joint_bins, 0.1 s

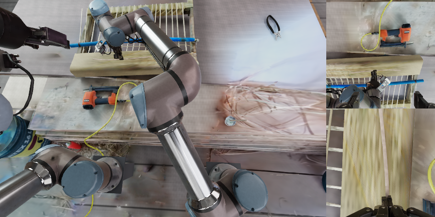R joints 123 -28 38 -99 -90 -62, 649 298 149, 0 0 -100, -100 -9 0, 3. L joints 71 -127 112 -103 -81 -16, 376 341 540, 50 0 -87, -1 100 0, 88. Camera 75 -2 866, 34 4 -94, 5 -100 -2

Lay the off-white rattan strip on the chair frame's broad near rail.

128 128 128 128 128 128 0 128 128 128 128 128 128 255
